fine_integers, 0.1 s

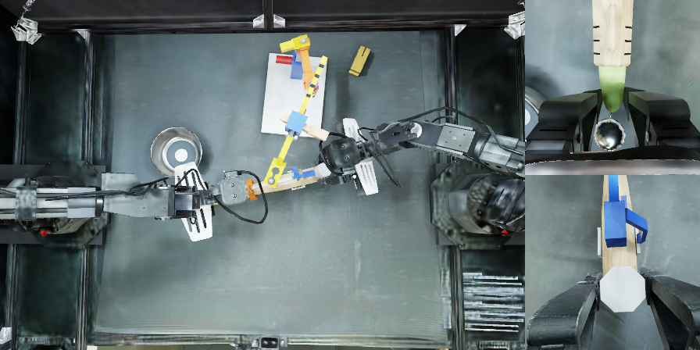R 67 -108 101, -23 70 -68, 97 25 -7, 28. L 6 134 58, 1 -18 -98, -97 -25 3, 17. Camera 1 -7 855, 8 2 -100, 0 -100 -2
6714,-10820,10076,-14887,-18653,-5708,2793,619,13420,5759,23750,-18403,1794,1688

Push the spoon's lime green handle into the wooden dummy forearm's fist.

6521,-10528,10311,-14867,-18575,-5688,0,772,13220,5956,23705,-18361,1910,0
